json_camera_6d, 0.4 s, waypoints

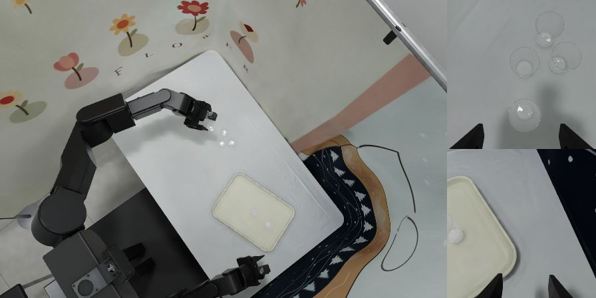R 146 414 1279, 71 -18 68, 36 93 -13, 35. L -62 -107 1371, 53 31 79, -33 93 -14, 59. Camera 1421, 0 -17 -99
{"right": {"position": [0.146, 0.414, 1.279], "rotation": [0.606, -0.335, -0.721, 0.355, 0.925, -0.132], "gripper": 0.035}, "left": {"position": [-0.062, -0.107, 1.371], "rotation": [0.779, 0.186, -0.599, -0.334, 0.931, -0.145], "gripper": 0.059}}

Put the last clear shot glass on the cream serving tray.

{"right": {"position": [0.146, 0.414, 1.279], "rotation": [0.607, -0.336, -0.720, 0.356, 0.925, -0.132], "gripper": 0.036}, "left": {"position": [-0.061, -0.099, 1.380], "rotation": [0.784, 0.194, -0.589, -0.345, 0.926, -0.154], "gripper": 0.060}}
